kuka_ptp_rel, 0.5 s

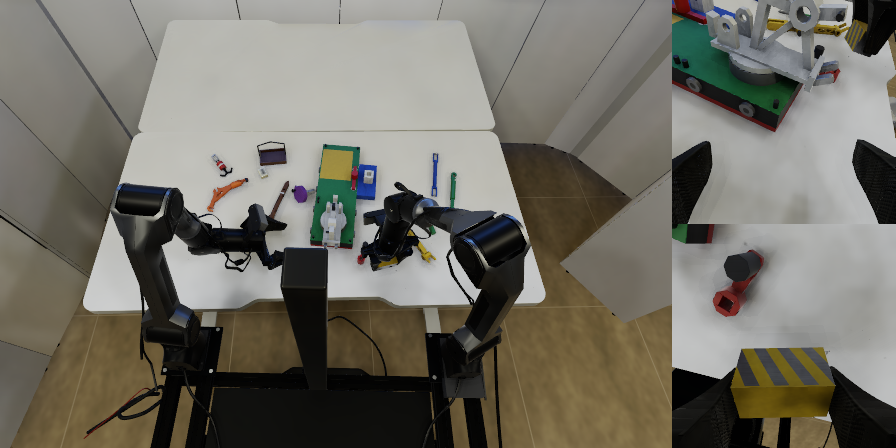R joints 29 103 -53 9 52 6, 218 -148 59, -15 5 -99, 31 -95 -9, 56. L joints -5 111 -27 74 -58 -19, 264 107 62, 25 -84 -48, -92 -36 16, 99. Camera -198 -17 968, 50 0 -87, 3 -100 2

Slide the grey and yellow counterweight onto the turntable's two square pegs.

R: PTP_REL {A1 5.90, A2 -0.55, A3 -0.50, A4 -4.09, A5 -0.68, A6 -18.45}
R: GRIP(43.8)
L: PTP_REL {A1 0.04, A2 0.02, A3 -0.36, A4 0.25, A5 0.01, A6 -0.11}
L: GRIP(99.6)
